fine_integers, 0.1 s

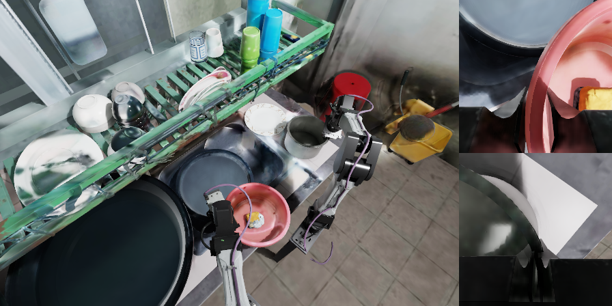R 186 -590 86, 23 -39 -89, -89 -45 -3, 2. L 259 4 83, 50 -44 -74, -42 -88 23, 20. Camera 72 188 966, 37 -39 -84, -73 -68 0
18642,-59042,8607,24298,-15013,6138,243,25928,381,8327,25911,-4779,8709,1959

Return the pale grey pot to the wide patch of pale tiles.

18023,-60228,6237,23838,-15258,6165,0,28282,-1053,7743,25309,-4106,10266,0
